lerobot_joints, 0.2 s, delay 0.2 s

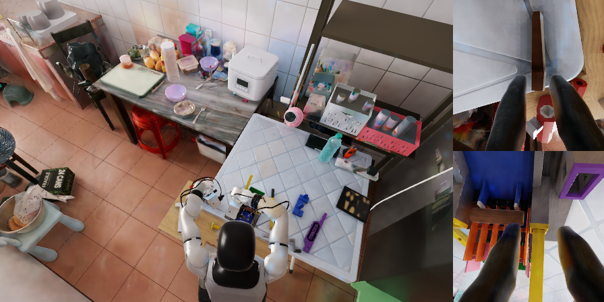R joints -107 -25 96 21 2 -4 69, 317 -14 102, 16 -9 -98, 37 93 -2, 31. L joints -93 40 -108 56 -7 -31 -65, 352 159 43, 2 9 -100, -70 71 5, 21. Camera -139 36 1199, 57 3 -82, 8 -100 2
{"right_j1.pos": -107.5, "right_j2.pos": -24.6, "right_j3.pos": 96.2, "right_j4.pos": 21.2, "right_j5.pos": 1.8, "right_j6.pos": -3.9, "right_j7.pos": 69.3, "right_grip.pos": 38, "left_j1.pos": -93.3, "left_j2.pos": 39.8, "left_j3.pos": -107.8, "left_j4.pos": 56.2, "left_j5.pos": -6.9, "left_j6.pos": -30.8, "left_j7.pos": -65.0, "left_grip.pos": 25}

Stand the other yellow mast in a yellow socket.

{"right_j1.pos": -112.5, "right_j2.pos": -32.9, "right_j3.pos": 93.0, "right_j4.pos": 10.3, "right_j5.pos": 4.2, "right_j6.pos": -0.4, "right_j7.pos": 71.2, "right_grip.pos": 48, "left_j1.pos": -92.9, "left_j2.pos": 39.3, "left_j3.pos": -107.8, "left_j4.pos": 57.5, "left_j5.pos": -6.7, "left_j6.pos": -31.4, "left_j7.pos": -64.6, "left_grip.pos": 0}
